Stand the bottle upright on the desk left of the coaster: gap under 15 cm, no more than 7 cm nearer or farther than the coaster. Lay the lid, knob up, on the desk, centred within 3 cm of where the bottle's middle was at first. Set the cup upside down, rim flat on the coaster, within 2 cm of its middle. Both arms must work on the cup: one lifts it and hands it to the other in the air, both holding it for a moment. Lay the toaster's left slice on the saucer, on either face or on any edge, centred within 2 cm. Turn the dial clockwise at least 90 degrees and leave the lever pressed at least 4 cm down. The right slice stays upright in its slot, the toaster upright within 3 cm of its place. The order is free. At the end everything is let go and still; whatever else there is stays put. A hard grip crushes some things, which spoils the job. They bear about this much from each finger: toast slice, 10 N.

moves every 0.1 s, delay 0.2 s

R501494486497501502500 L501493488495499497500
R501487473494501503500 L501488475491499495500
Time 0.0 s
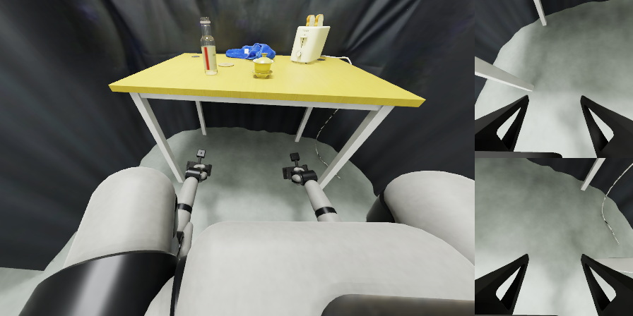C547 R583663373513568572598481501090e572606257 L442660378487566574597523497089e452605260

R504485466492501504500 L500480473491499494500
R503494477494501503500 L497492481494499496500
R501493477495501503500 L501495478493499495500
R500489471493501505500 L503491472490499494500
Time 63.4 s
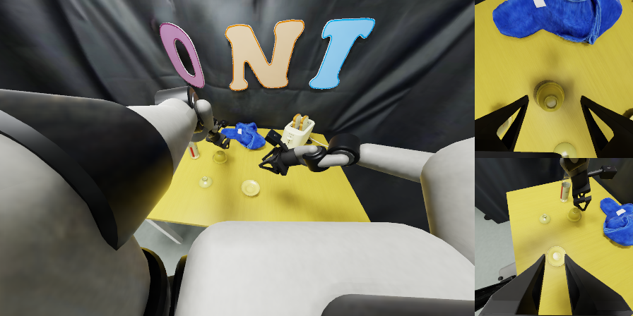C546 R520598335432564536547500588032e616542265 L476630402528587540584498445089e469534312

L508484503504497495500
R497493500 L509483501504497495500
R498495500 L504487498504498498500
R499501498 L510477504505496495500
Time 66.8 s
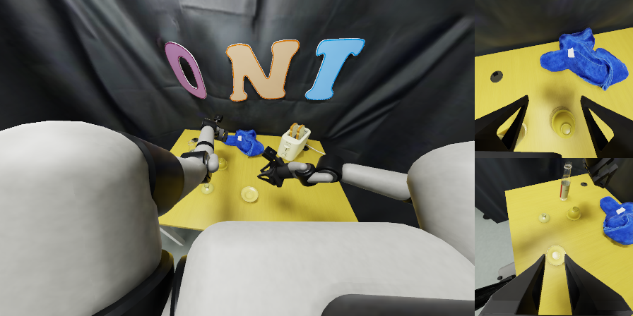C546 R525612336433564537547499588032e618550266 L477625423520571567595503468089e474570306

L527486487503501493500e506527482
L528485484502502493500e506524482
L528484483503502493500e506522482
L527483482503502492500e506520482
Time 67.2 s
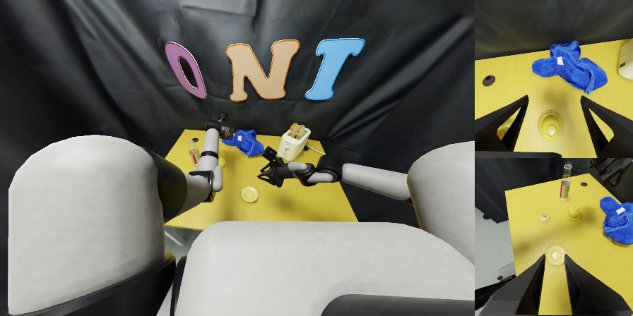C546 R525612336433564537547499588032e618550266 L487618418526566570594497467089e477581299

L523486480502502493500e506518483
L519486481501502494500e506515485
L518486483501502494500e505511487
L516487486501502495500e504509489
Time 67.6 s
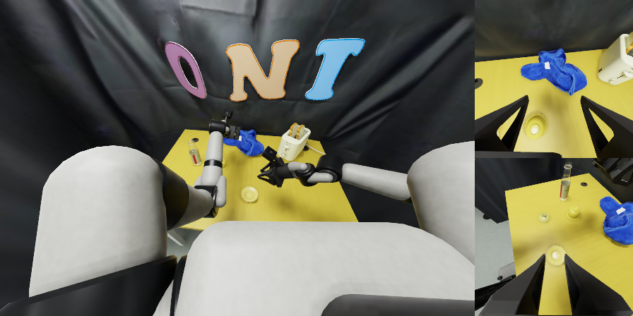C546 R525612336433564537547499588032e618550266 L496612411534560572593490465089e479588293

L511491489501501496500e503506492
L506495493e502504494
L503499496e501501497
L501499498
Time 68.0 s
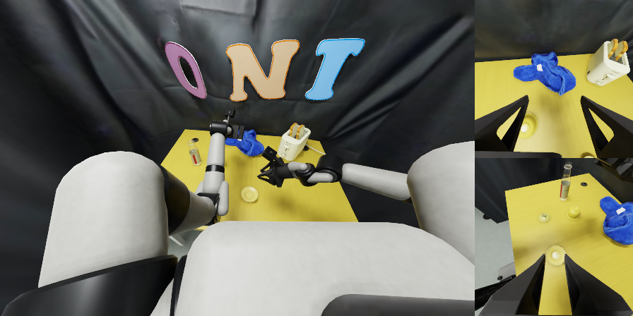C546 R525612336433564537547499588032e618550266 L501608407539557573592485463089e480591290

L500498499
L500497499
L500497499
L500498499
hold
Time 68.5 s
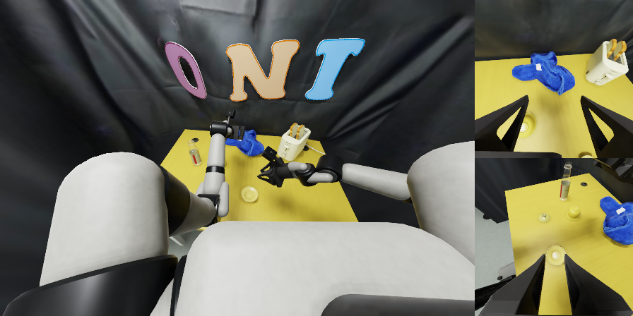C546 R525612336433564537547499588032e618550266 L501608407539557572592485463089e480592289

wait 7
B504498495
B508496489
B512494484
B514493482
L500498500 B515492481
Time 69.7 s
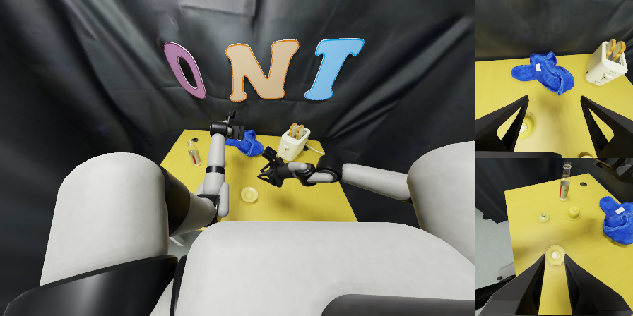C546 R526612337433564537548499588032e619550266 L503608408539557572591485462089e481592290

B515492481
B514492481
B514492481
B514492481
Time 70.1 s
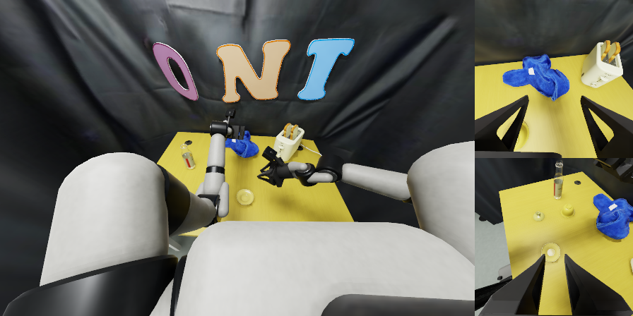C546 R523614337433564538549499587032e615552265 L500610408540557572591485462089e478594291

B515492481
B515492482
B515493481
B515493482
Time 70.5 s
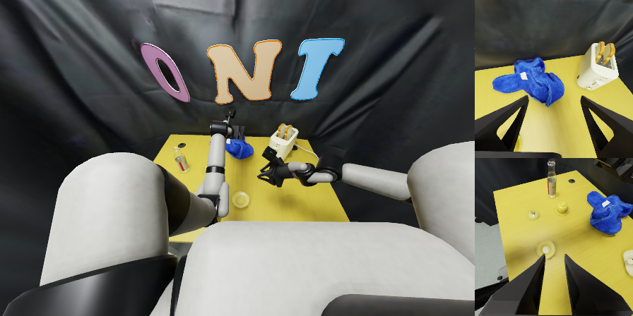C546 R525614334433564537548499588032e618552263 L501610405539557572591485462089e480594287

B515493481
B515492481
B514492481
B514492481
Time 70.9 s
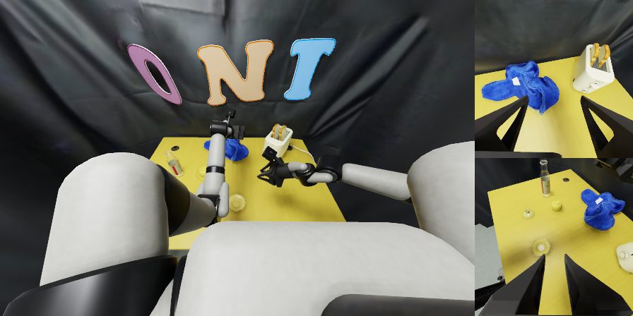C546 R527617337433564538549499587033e619555265 L504613408540557572591485462089e482597290

B514492481
B515493482
B515493482
B515493482
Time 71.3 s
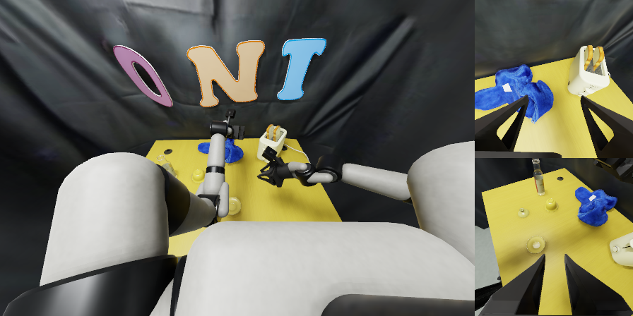C546 R524615341433564537548499588033e617553270 L501611412539557572591485462089e480595294

B515492481
B515492481
B515492481
B515492481
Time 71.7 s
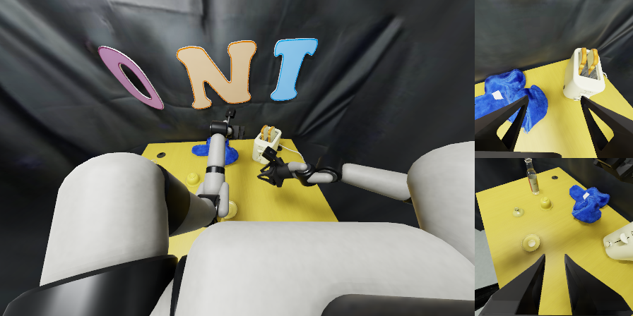C546 R526611337433564537548499588033e619549266 L502607408539557572592485463089e481591290

B514493481
B514493481
B514493481
B515493482
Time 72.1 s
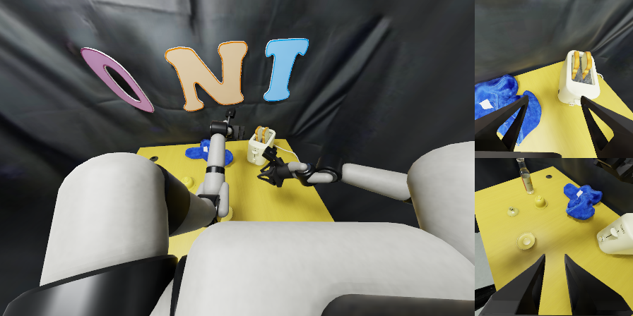C545 R524614338433564537548499588033e617552267 L500610408539557572591485462089e479594291

B515492482
B515492482
B515492481
B515493481
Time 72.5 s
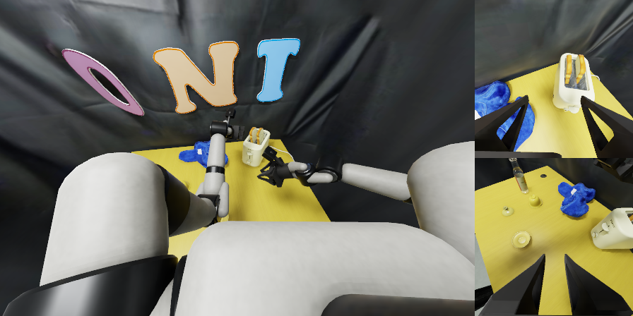C546 R529616333433564537547499588033e622554263 L505612404539557572592485463089e484596286

B515493481
B515493481
B515493481
B515492481
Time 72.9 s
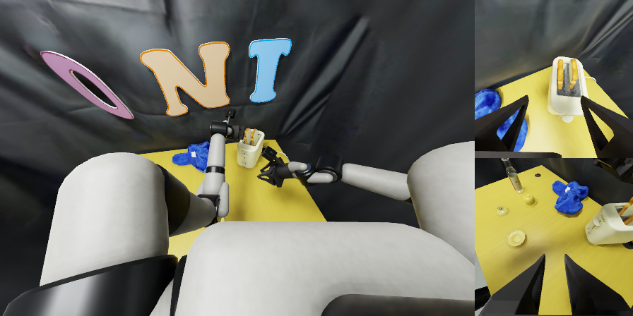C545 R526614337433564537547499588033e619552266 L502610407539557572592485463089e482594290

B511494487
B507496493
hold
hold
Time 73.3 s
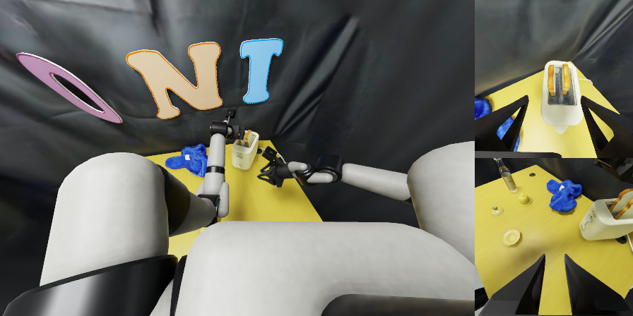C545 R525616340433564537548499588033e617554269 L502612411539557572591485462089e480596293

hold
hold
L500499500500500500460
L500499501500500500460
